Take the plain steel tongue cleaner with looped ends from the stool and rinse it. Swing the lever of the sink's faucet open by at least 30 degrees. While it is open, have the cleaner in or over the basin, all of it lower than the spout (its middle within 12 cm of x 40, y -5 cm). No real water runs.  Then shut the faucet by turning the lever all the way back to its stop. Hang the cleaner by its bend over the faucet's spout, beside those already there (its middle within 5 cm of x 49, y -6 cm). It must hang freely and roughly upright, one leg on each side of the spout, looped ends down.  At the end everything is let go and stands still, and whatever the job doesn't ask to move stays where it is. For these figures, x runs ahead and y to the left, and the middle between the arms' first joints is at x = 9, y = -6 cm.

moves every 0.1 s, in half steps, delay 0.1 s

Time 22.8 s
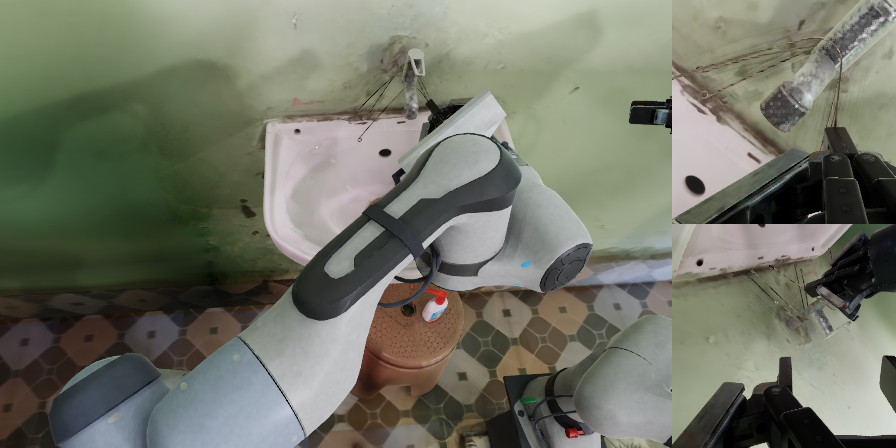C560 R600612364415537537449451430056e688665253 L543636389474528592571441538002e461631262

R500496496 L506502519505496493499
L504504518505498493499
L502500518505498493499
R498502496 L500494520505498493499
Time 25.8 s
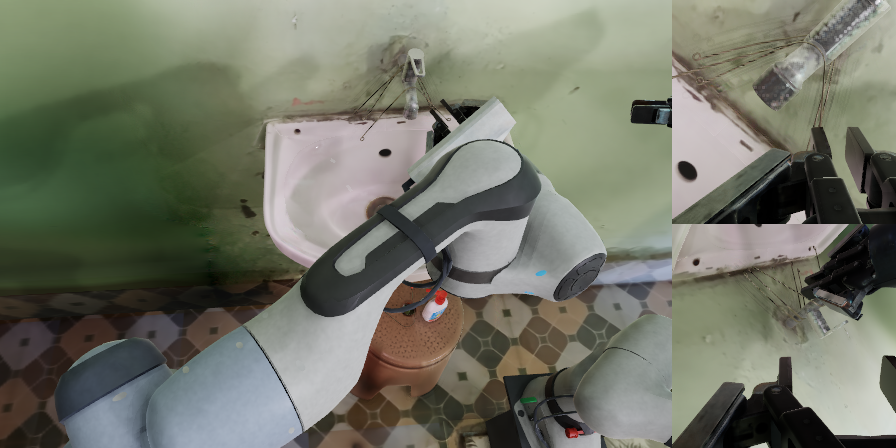C560 R599611364414536536449450430056e688665254 L546634385474527593569438537024e460630265

L524406391500500500525
L515430418500500500522
L506460449500500500509
L497490474
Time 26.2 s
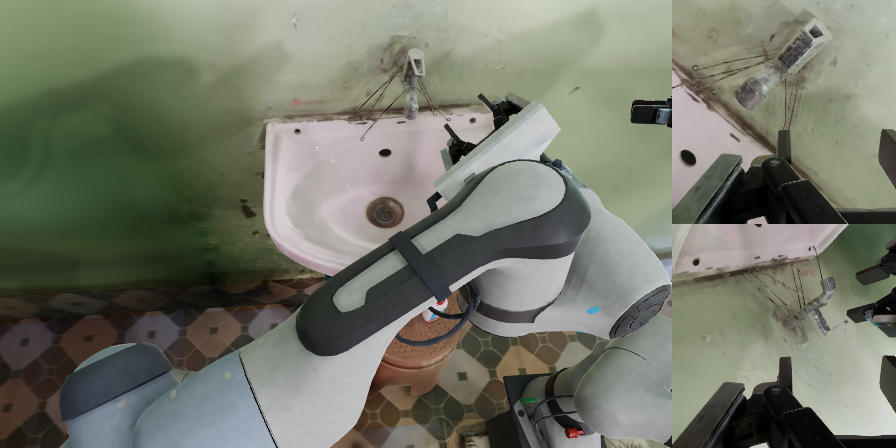C560 R599611364414536536449450430056e688665254 L550622372475527593569437537055e460630263

L495504489
L493508491
L493506491
L493504491
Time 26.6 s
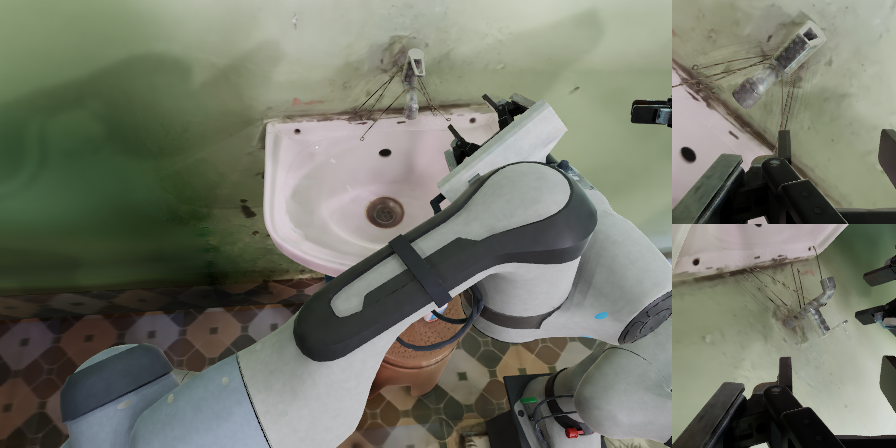C560 R599611364414536536449450430056e688665254 L551621371475528593569437537055e460630263

L493500493
L493498493
L493498495
L496500496
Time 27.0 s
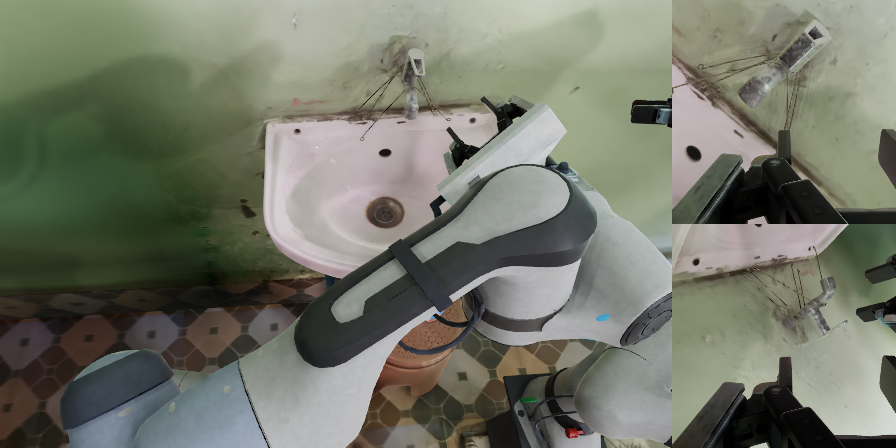C560 R599611364414536536449450430056e688665254 L550621370474528592569438538055e461631262

hold
hold
L505500506
L505500506
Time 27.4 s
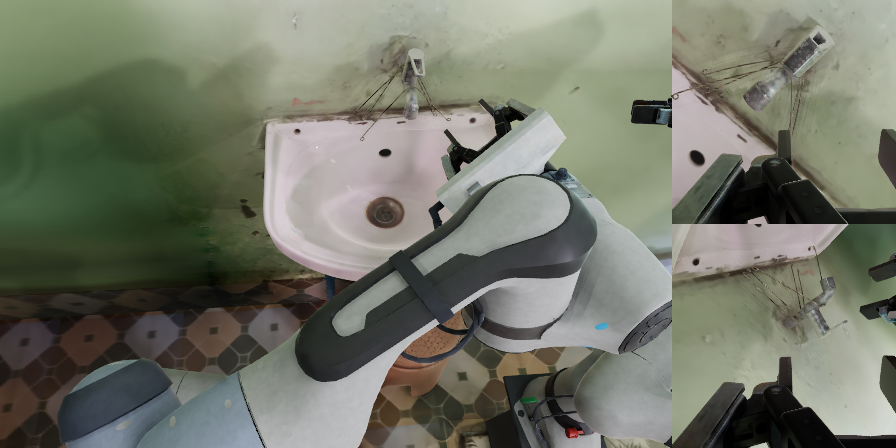C560 R599611363414536536449450430056e688665254 L549622369473526593569438537055e461631260

L502500504
hold
hold
hold
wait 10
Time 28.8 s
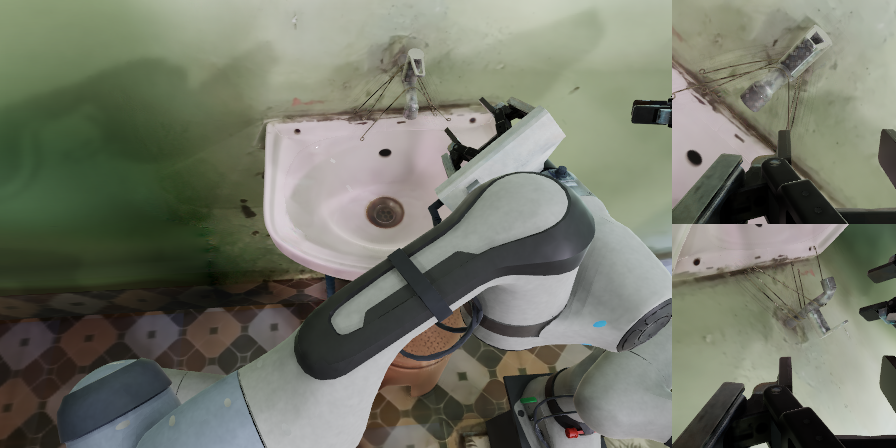C560 R600611363414536536449450430056e688665254 L549621370474526593569438537055e461631260

done
